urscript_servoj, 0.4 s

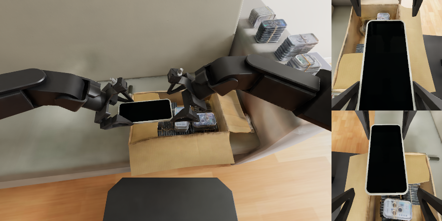R joints -50 33 69 -100 -58 36 47, 460 2 263, -7 70 -71, 100 10 0, 99. L joints 53 -57 -80 106 55 -32 -29, 446 135 244, 7 -69 -72, -99 -10 0, 79. Torso joints 177. Base. Camera 216 24 644, 51 0 -86, 0 -100 0
servoj([-0.8746, 0.5808, 1.2108, -1.7377, -1.0193, 0.6279, 0.8195]) # right
rq_move(3) # right
servoj([0.9229, -0.9904, -1.3957, 1.8559, 0.9628, -0.5550, -0.5017]) # left
rq_move(54) # left
set_torso([0.177])
set_base([0.000, 0.000, 0.0000])

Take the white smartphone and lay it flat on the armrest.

servoj([-0.8535, 0.5248, 1.2114, -1.7203, -0.9756, 0.6121, 0.8075]) # right
rq_move(1) # right
rq_move(157) # left
set_base([0.000, 0.000, -0.0001])
